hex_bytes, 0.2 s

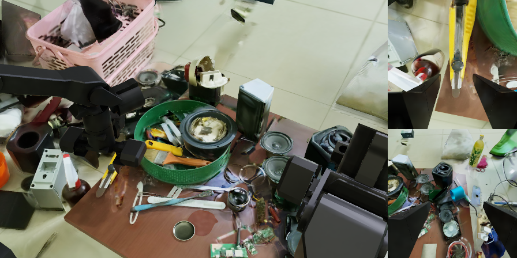R 234 494 341, 40 66 64, 85 0 -53, 85. L -203 725 581, -1 100 -1, 96 1 -26, 51. Camera 769, 0 72 70, 100 0 0

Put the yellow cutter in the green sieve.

80080080080080080001F80580A8977FE80280A6A4
